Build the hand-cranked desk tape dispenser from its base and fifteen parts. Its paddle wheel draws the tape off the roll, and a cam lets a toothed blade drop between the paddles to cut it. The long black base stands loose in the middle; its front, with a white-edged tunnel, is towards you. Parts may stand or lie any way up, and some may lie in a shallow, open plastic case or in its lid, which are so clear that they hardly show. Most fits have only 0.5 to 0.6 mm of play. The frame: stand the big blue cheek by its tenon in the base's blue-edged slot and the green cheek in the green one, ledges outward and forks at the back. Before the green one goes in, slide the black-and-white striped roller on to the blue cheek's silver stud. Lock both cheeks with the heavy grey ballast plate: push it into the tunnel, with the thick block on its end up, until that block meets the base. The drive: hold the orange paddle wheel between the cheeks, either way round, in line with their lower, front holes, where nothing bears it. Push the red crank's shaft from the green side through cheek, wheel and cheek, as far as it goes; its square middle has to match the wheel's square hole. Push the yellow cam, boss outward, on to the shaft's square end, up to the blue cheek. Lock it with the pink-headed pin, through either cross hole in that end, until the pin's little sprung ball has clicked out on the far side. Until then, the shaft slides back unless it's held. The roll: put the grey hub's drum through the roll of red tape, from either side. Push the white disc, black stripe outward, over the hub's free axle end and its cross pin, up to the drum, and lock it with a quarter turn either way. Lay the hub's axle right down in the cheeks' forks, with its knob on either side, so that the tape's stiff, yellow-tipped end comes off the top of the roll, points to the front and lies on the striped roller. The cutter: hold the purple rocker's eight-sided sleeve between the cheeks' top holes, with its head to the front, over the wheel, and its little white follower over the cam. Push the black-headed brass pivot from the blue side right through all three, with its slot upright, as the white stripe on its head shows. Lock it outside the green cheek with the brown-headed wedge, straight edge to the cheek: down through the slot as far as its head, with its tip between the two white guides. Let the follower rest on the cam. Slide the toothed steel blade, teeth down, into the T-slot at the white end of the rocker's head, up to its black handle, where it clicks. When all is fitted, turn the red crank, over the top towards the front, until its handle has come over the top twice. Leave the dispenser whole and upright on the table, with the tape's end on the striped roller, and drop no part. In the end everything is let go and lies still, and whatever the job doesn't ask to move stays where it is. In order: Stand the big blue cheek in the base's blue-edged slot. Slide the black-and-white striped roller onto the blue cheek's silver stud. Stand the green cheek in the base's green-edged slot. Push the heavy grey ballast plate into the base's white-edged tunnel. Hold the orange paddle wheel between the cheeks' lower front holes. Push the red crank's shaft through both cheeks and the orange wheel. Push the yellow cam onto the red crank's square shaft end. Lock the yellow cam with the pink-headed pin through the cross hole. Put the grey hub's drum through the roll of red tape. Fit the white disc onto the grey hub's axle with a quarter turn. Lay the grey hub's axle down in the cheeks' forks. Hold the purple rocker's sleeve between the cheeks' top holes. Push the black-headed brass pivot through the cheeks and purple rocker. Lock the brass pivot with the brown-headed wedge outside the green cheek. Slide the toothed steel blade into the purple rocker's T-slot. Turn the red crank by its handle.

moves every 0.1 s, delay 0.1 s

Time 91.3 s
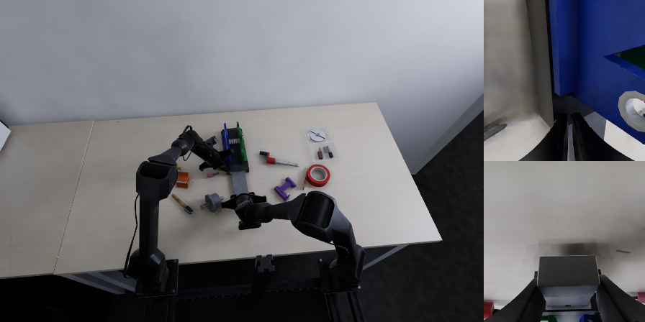C557 R496743372490578562401500484040 L482742402558581496581443513004

L499502500
L499502500
L499502500
L499502500
L499502500
L499502500
L499502500
L499502500
L499502500
R500500506 L499502500
R499500512 L499502500
R498500517 L499502500
R498500519 L499502500
R497499518 L499502500
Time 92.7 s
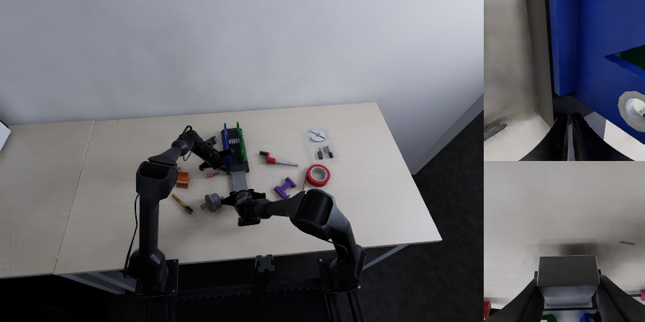C557 R495743377490578561401500484040 L482742402558581496581443513004

R498499516 L499502500
R498499512 L499502500
R499500510 L499502500
R499500509 L499502500
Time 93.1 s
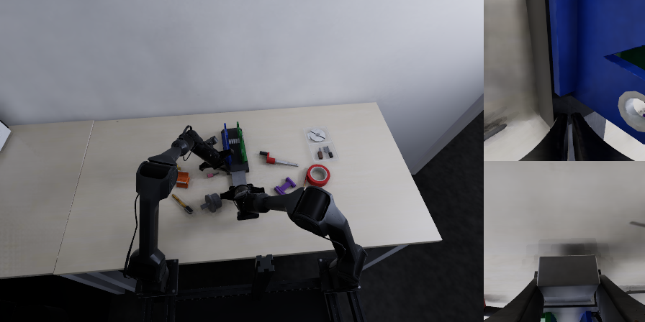C557 R495743381490578561401500484040 L482742402558581496581443513004

R498499509 L499502500
R498499509500500501490 L499502500
R499500506 L499502500
R499500505 L499502500
